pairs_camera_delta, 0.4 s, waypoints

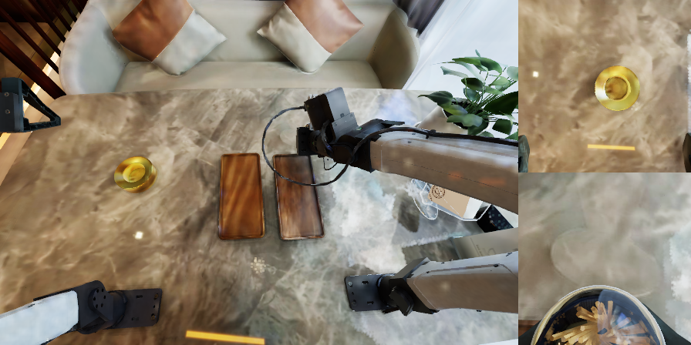R 134 -94 568, -9 -23 97, 99 -8 7, 45. L -365 -79 309, -3 0 100, 100 -5 3, 98. Camera 544, 3 -44 -90

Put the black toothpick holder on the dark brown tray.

R: position x=-29 y=+51 z=-13 rotation rx=-0.6 ry=+1.5 rz=+2.2 grip=-45
